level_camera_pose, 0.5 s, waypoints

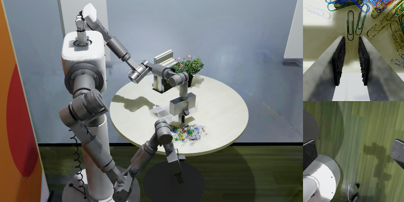R 128 1213 1160, 28 96 5, 15 0 -99, 94. L 184 1285 1656, 0 100 0, -81 0 -59, 15. Camera 1297, 0 56 83, 100 0 0
R532803540528596505515500401094 L546821664500600500419500441015

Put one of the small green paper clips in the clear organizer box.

R531803540528596505515500401094 L547821663500600500419500441014
